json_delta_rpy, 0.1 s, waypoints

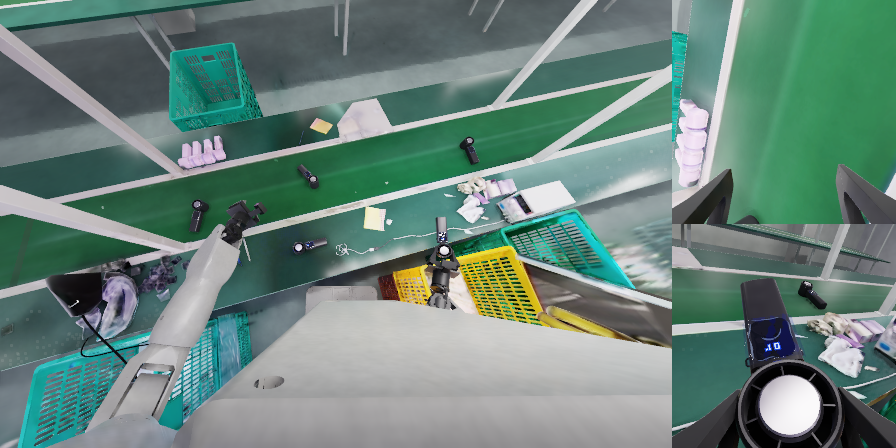R 306 -377 186, 93 -34 -12, -30 -92 27, 54. L 498 426 164, 76 6 -65, -56 -44 -70, 61. Base. Camera 162 58 918, 33 -1 -94, 0 -100 1

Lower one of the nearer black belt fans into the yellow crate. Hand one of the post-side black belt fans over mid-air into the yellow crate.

{"right": {"position": {"x": -8.2, "y": -11.2, "z": -3.2}, "rotation": {"roll": 2.8, "pitch": 0.7, "yaw": -3.4}, "grip": 0.14}, "left": {"position": {"x": 3.7, "y": 32.8, "z": 0.8}, "rotation": {"roll": 0.5, "pitch": 0.7, "yaw": 4.3}, "grip": 0.69}, "base": {"forward": 0.0, "left": 0.2, "turn_left": 0.1}}
